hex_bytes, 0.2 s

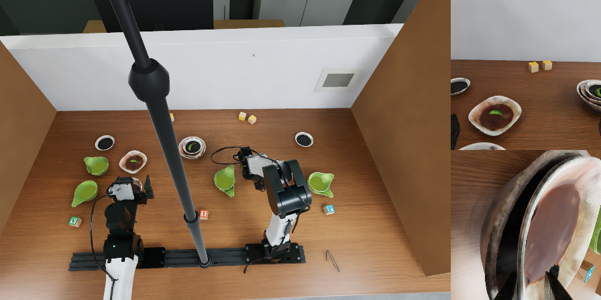R 228 930 464, 67 73 17, 71 -69 14, 14. L -319 804 406, -6 8 99, 100 -2 7, 101. Camera 995, 2 83 56, 100 -2 0

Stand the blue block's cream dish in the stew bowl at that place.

8978266CB81B8A887DD90800800800800800800000
